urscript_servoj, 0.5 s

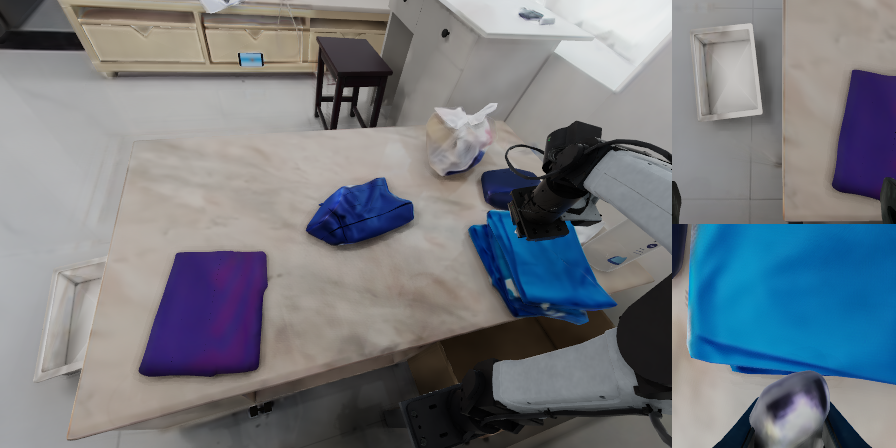R joints -33 89 70 -51 15 66, 267 -518 583, 13 -39 -91, -97 16 -21, 26. L joints 14 77 98 -84 7 11, 275 336 756, 47 0 -88, 2 -100 1, 98. Camera 55 -1 1011, 54 -24 -80, -25 -96 12
servoj([-0.5813, 1.5602, 1.2195, -0.8838, 0.2589, 1.1436]) # right
rq_move(188) # right
servoj([0.2373, 1.3427, 1.7144, -1.4606, 0.1159, 0.1851]) # left
rq_move(0) # left

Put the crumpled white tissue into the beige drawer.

servoj([-0.7915, 1.3248, 1.0693, -0.9285, 0.1303, 0.8976]) # right
rq_move(196) # right
